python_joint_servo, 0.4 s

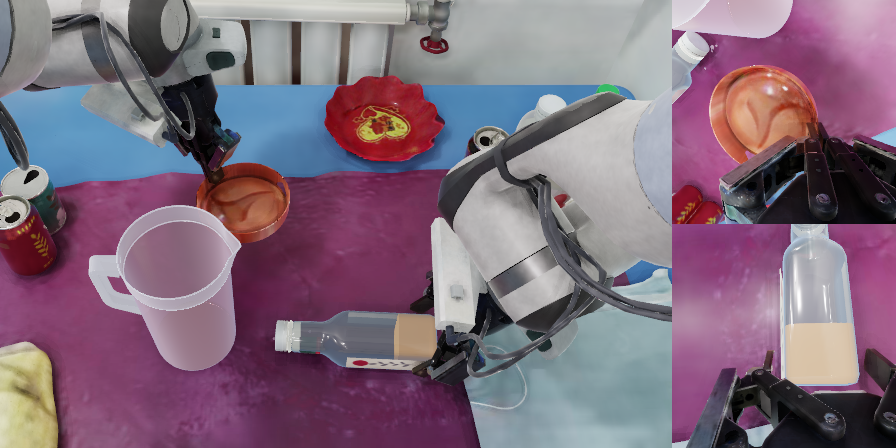R joints 6 14 6 -148 72 150 38, 404 -156 30, 3 52 -85, 100 -6 -1, 88. L joints -10 29 -5 -100 -12 124 33, 608 110 126, -14 -18 -97, 62 75 -23, 5. Camera 4 -3 849, 58 -5 -81, -3 -100 4
right.servo_j([0.102, 0.236, 0.101, -2.582, 1.250, 2.624, 0.669])
right.gripper.move(0.088)
left.servo_j([-0.169, 0.513, -0.086, -1.748, -0.218, 2.164, 0.581])
left.gripper.move(0.005)

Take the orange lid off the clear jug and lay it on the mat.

left.servo_j([-0.171, 0.649, -0.094, -1.698, -0.209, 2.243, 0.629])
left.gripper.move(0.000)
